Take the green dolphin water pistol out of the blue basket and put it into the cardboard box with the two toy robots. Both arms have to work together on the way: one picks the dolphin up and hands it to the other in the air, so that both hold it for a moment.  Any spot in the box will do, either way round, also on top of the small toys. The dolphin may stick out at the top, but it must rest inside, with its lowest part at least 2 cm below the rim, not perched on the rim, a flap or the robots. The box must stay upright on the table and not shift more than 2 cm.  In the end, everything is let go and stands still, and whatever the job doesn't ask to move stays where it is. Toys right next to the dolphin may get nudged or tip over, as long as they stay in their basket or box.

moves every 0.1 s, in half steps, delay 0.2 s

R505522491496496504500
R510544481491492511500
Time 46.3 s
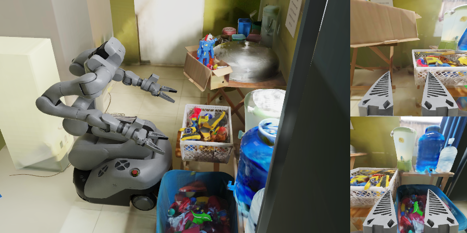C534 R490764576593535488489496401119e333714617 L504765711592538488487500401118e343710728

R523580467484486520484
R531604456479480524484
R537616450475476529481
R540622445475476531488
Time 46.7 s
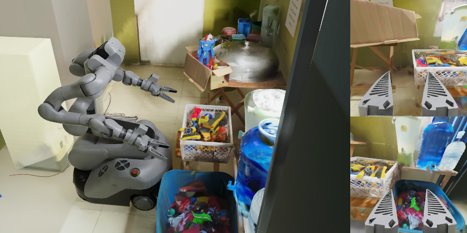C534 R492776571589544491497487401106e337724609 L504765711592538488487500401119e343710728

R542622441473476531483
R541622437471476529488
R542622441473476529482
R544624443473476529488
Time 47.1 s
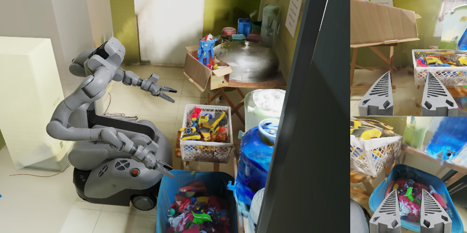C534 R498802559578562496518471406080e351740586 L504765711592538488487500401119e343710728

R548622442475476527483
R550620440475478527488
R558616445476480523494
R565614449478484520500
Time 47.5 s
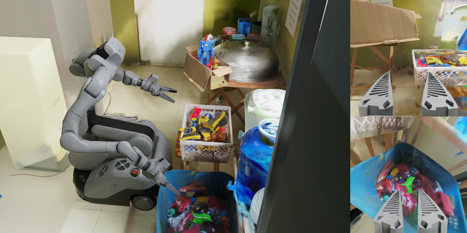C534 R505830550563577496541462417054e370746568 L504765711592538488487500401119e343710728

R572606460481486514500
R579596467485490510500
R568578477491492507500
R563562483492494505500
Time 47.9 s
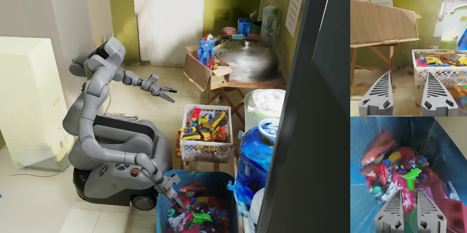C534 R514857543551586492557459428051e393751563 L504765711592538488487500401119e343710728

R543544491494496505500
R534526498496496502500
R520512500
R512502503
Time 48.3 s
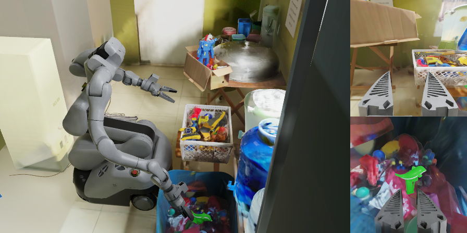C534 R523870539547588489561459433051e409754568 L504765711592538488487500401119e343710728

R504498504
R502500504
hold
hold
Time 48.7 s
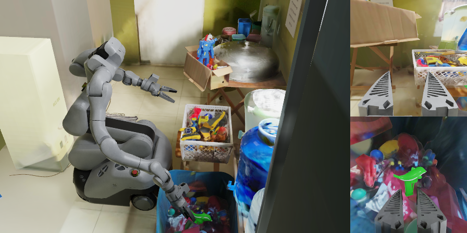C534 R525871539547588489562459433051e413755569 L504765711592538488487500401119e343710728

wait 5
R508516501500500500494
R516534500500500500494
R522534500
R524528499
R522524498
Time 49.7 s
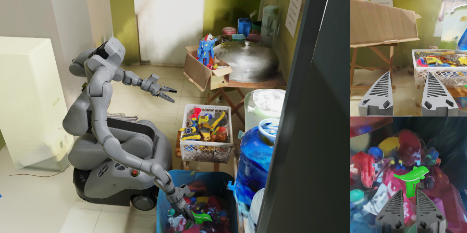C534 R526876539546588489562459434045e417755571 L504765711592538488487500401119e343710728

R520522498
R514510498500500500460
R508500501500500500460
R502500502500500500470
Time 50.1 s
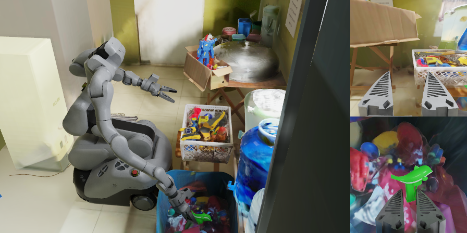C534 R529881539547588489562459434038e425755575 L504765711592538488487500401119e343710728

R500500500500500500470
R500500500500500500470
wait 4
R495478507
R488456515
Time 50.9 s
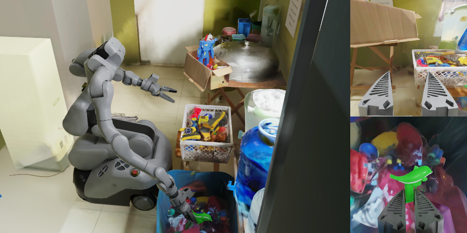C534 R530881539547588489562458434031e425755575 L504765711592538488487500401119e343710728

R469436515
R460422520500500502490
R464402522507500493490
R470392523512500485490
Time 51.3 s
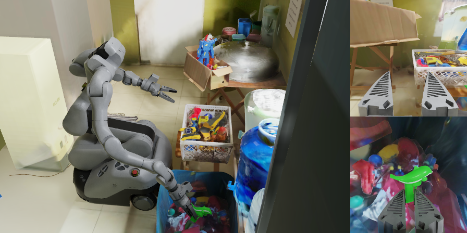C534 R529869544548587490562458434031e414755570 L504765711592538488487500401119e343710728

R471380529518496478490
R474370535523494473490
R478364541525494471490
R478364543525494471490 Le501498512
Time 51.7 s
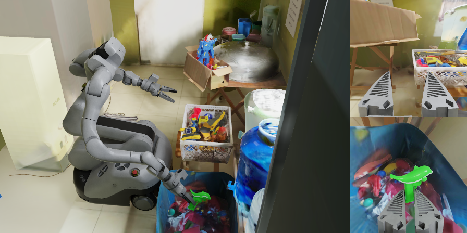C534 R527843548561579499556456430031e395751563 L504765711592538488487500401119e343710729

R481364544525494469490 Le501498512
R483364546525494469490
R487362546525494471490 L503492494500504498500
R489360545525494473490 L509482487500508498500
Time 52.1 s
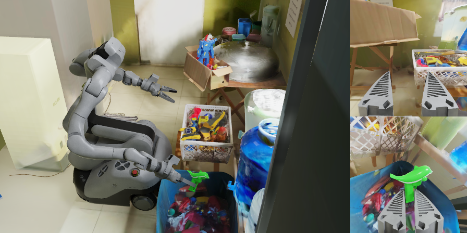C534 R527811555578561513548456424031e377745561 L504765711592538488487500401119e343710730

R493358543525494473490 L517464474501514494495
R497356543523494471490 L522454463501518492495
R499354542521496472490 L527442453501524490491
R499352542521496474490 L530432446503528490493
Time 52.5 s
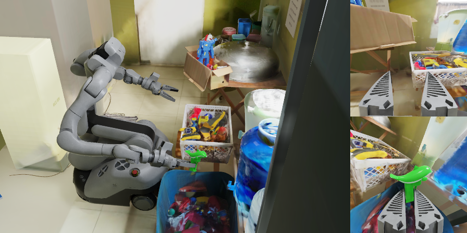C534 R526781563588540526542460419030e368743565 L506760708591536482480501402115e344711733

R502356556521496474490 L534426442503530488490
R508362572521496474490 L536424440501530488494
R514382595519496474490 L534422444505528487490
R519398617517496476490 L532416446509526487493e575552560
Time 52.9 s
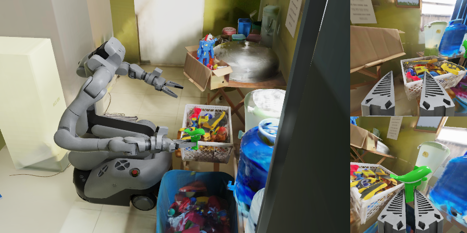C534 R527751574593518532537464414030e365745570 L512747697588530464461504408101e351718740

R522422630516498478490 L530416444509526487492e589550563
R525446638514498482490 L528418443508528485500
R527456638512498483490 L527416449510526485494
R529462638510498485490 L525414455513522487500
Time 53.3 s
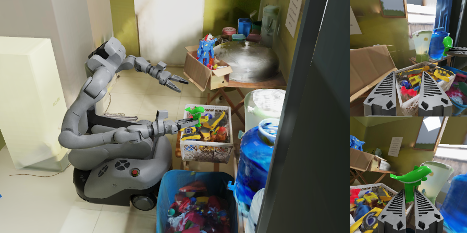C534 R531734600593498536534469411030e367749579 L518731686582525449445512417089e367729751

R529462640510498483490 L522416459515520486495
R533464637510500485490 L520420464517518486500e633504556
R530464627510500485490 L519430470515514486500e617484554
R531466617510500485490 L520438478513512489500
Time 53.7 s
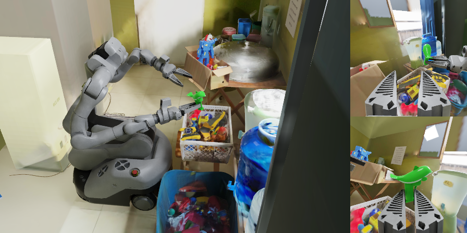C534 R536728631592486537533473409030e373754589 L522716677575524439434523428081e391736760

R525472598509500487490 L514450482509510491500
R523474580507500491490 L515456488509506491500e556456538
R516482555505500493490 L509470489506504495500e530450539
R512486535504500496490 L510478495506504495500
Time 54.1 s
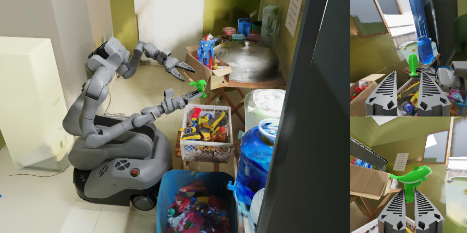C534 R541723655590475536531476408030e382758600 L525705672571524434430532436080e409733768

R506494517 L504488498
R502496504 L502494498
hold
hold
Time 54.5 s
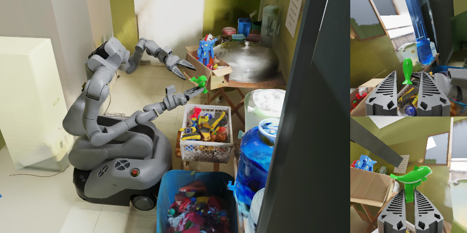C534 R543721662589472536530477408030e386759604 L526702671570524433429535439080e413727773

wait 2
L513504489
L526506477
L539504472502498500495e555458520
L548504465502498500495e567446523
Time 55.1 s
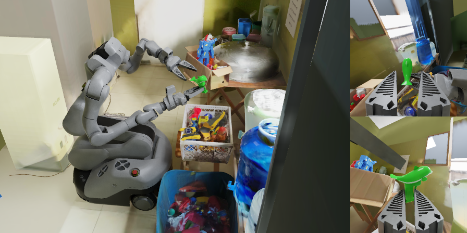C534 R543721662589472536530477408030e386759604 L527703669570524433429535439080e416726773

L547508467502500500491
L541504469502500498494
L532498478502498498495
L525494485
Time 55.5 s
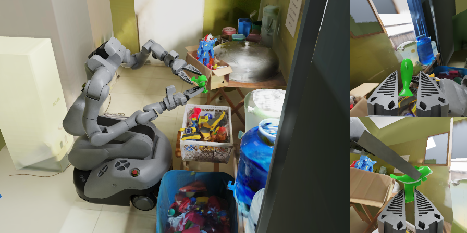C534 R543721661589472536530477408030e386759604 L536706661570526433429534439070e427719776

L513496493500500498460e513482505
L504496500500500500460e499486506
L496502498500502500460
L496502498500502500460
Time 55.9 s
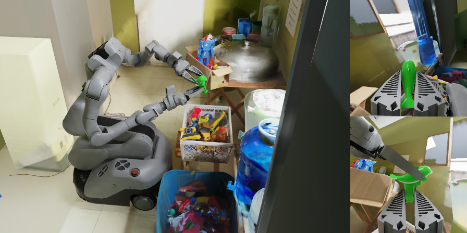C534 R543721661589472536530477407030e386759604 L540705659571525434430535438048e433716776

L498502498500500500460
hold
L498502498
L496502498
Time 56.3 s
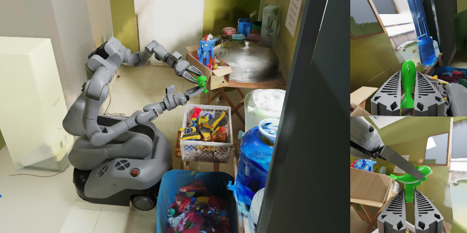C534 R543721661589472536530477407030e386759604 L540705659571525434430535438047e433715776

L496502498
L498502498
L498500498
L498500498
L498500498
L498502496
L498502496
L498500498
L496500498
L496500498
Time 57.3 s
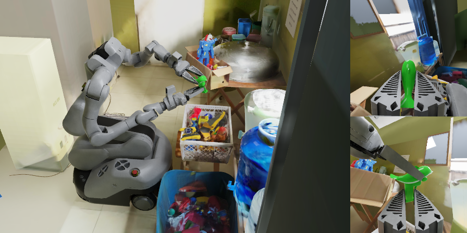C534 R543721661589472536530477407030e386759604 L540705659571525434430535438047e433715776

R500500500502500500531 L496500498
R500500500502500500531 L498500498
R500500500500500500526 L498500496
R500496498500500498505
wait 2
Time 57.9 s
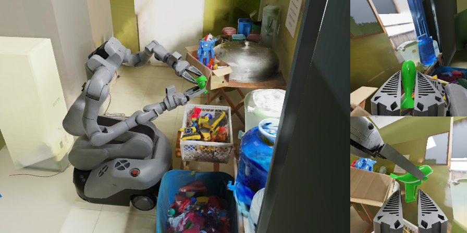C534 R543721662589472536530477407058e386759604 L540705658571525434430535438047e433715776

hold
R481504488
R464510480
R438522467500500502507 L503482512508496501490
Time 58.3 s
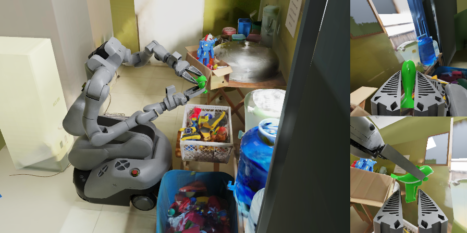C534 R542721662589472536530477408059e385758604 L540705658571525434430535438047e434715776

R419528459500500502507 L507466525514492502490
R419528463500500502507 L518442540522488498490e540390520
R428528468 L521434544524488497490e525346525
R449520475 L526428550526486495490
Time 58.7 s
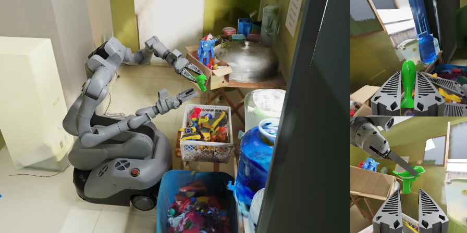C534 R530724655589472536530477408065e373755598 L539702660571531437430537439047e438707777

R464516484 L523426548523486493490
R483506490 L523424548521486492490e481364496
R493502495 L521428542519488492490e525424491
R498500496 L518418540517488492490e561454485
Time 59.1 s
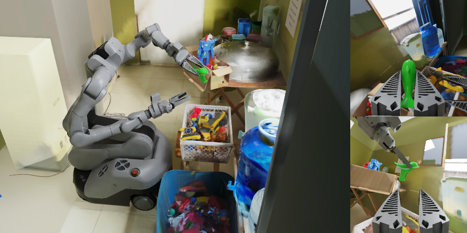C534 R521728651589472537531477408067e364750593 L541695667574542448433545441047e441678780

L518410538519488492490e570452480
L520412538519488494490e560436475
L523414542519488494490
L523424542515488494490
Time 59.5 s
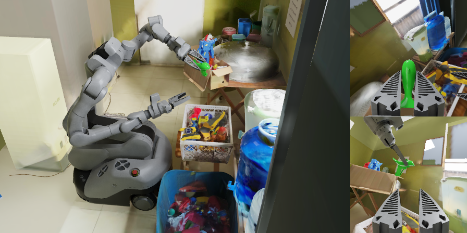C534 R520728651589472537531477408067e363750593 L544689675577551461437551441047e448667777

L520444538514490496490
L523450542512488499490
L525448548512486499490
L530452551512484501490
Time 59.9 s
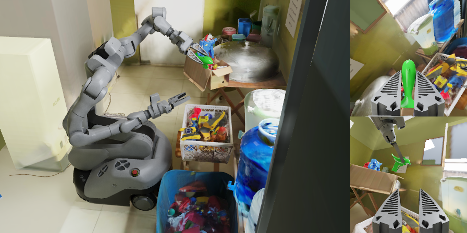C534 R520728650589472536531477408067e363750593 L548683683578557474440556443047e452651772

L532454555512482501490
L537458564517480504490
L542468572521478510490
L544464570523480512490
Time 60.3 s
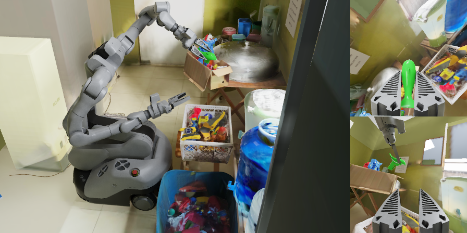C534 R520728650589472536531477408067e363750593 L554682695575565490443558442047e449635766

L543476566524482516490
L536490552522488518490
L531500541520492520490
L526512535517492522490e521462401
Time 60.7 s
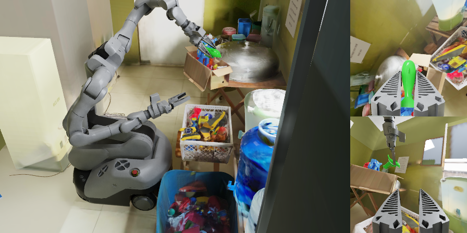C534 R520728650589472536531477408067e363750593 L562682710566574511443559443047e447616749

L524518532517492522490
L522514522514496517490
L516520518512496515490
L509510509505498508490e507492451
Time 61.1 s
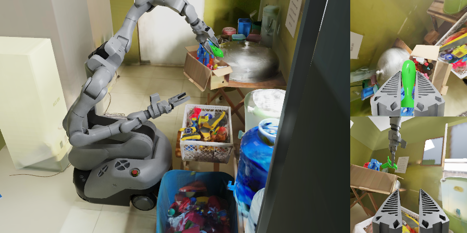C534 R520728650589472536531477408067e363750593 L568685718553582523437556447047e451608731

L506504497e495492474
L505490491
L504494496
L502496496
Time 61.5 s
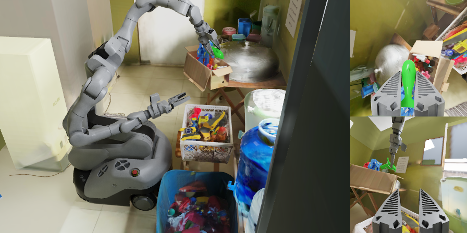C534 R520728650589472536531477408067e363750593 L569688720548583527435555447047e453607723

L502496496
L502496496
L502498496
L502498496
L502498496
L502498496
L502498496
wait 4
L504520502
L511542505500502500490
L511568507
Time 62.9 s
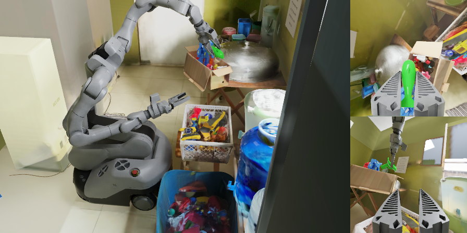C534 R520728650589472536531477408067e363750593 L570687720549583527435555448047e453608724

L513580507500502502490e520512502
L511574507e515506490
L512552503
L508540501
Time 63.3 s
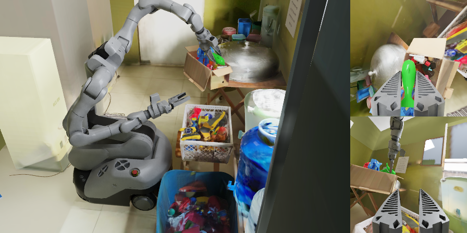C534 R520728650589472536531477408067e363750593 L572700721549583526434555448047e457610726

L502538504
L500532504e500496484
L498530504e498494478
L504506498502504498514
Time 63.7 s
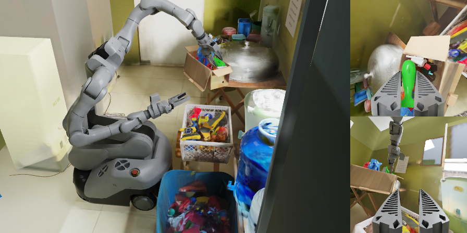C534 R520728650589472536531477408067e363750593 L574708721549583526434555448047e460612725

L500502500502502500514
L498502504500500500513
L498502504
L498502504
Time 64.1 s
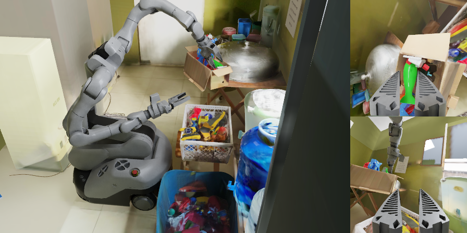C534 R520728650589472536531477408068e363750593 L574710721549583526434555449057e459611723

L498502504
L498502504
L498502504
hold
hold
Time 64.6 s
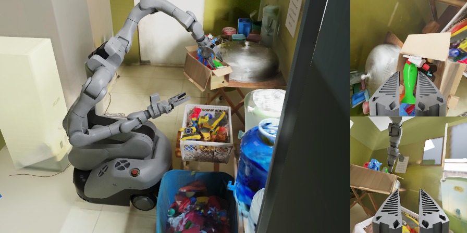C534 R520728650589472536531477408068e363750593 L574710721549583526434555449059e459611723

hold
hold
hold
L487484493
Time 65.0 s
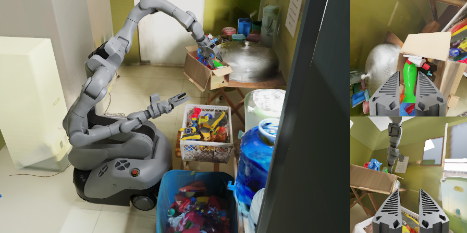C534 R520728650589472536531477408068e363750593 L574710721549583526434555449059e459611723

L477468488
L468448483
L464440480e452470469
L459426478502500500509e442466462
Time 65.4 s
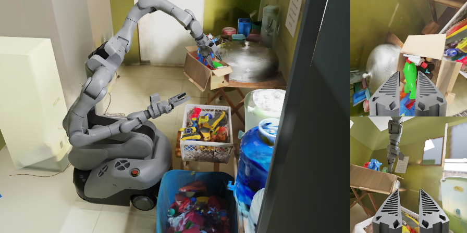C534 R520728650589472536531477408068e363750593 L571706720549583526434555449059e456609722

L463408476502502498509
L466414480502500498510
L470422485502500498507e450480463
L479444490502500500507e457484458
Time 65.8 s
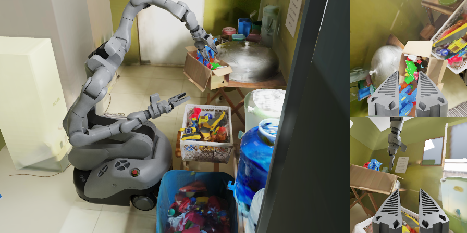C534 R520728650589472536531477408068e363750593 L563693715549584525433554449067e446604717

L491454493
L498474496
L500490500
hold
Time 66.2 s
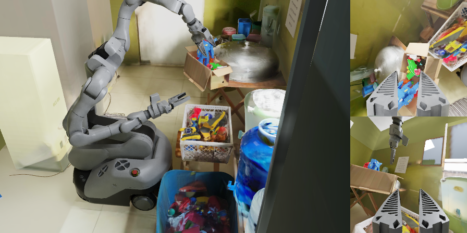C534 R520728650589472536531477408068e363750593 L559683713549584526433554449074e439601712

hold
hold
hold
hold
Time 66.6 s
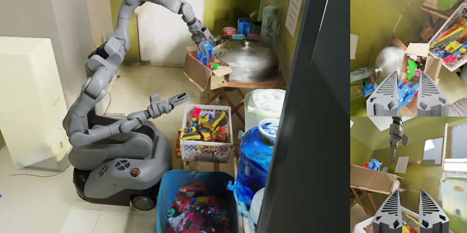C534 R520728650589472536531477408068e363750593 L559682713549583526433555449074e439601712

hold
hold
hold
hold
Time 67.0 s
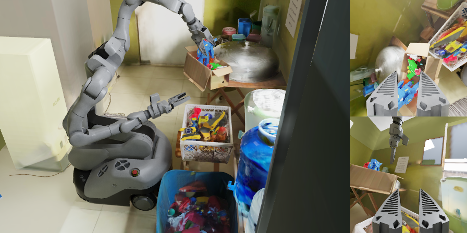C534 R520728650589472536531477408068e363750593 L559682713549583526433555449074e439601712

hold
hold
hold
hold
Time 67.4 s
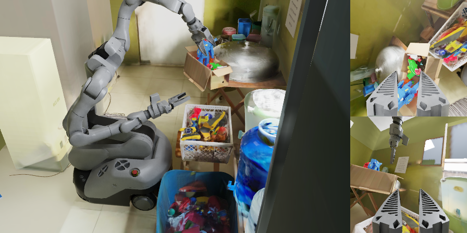C534 R520728650589472536531477408068e363750593 L559682713549583526433555449074e439601712

done
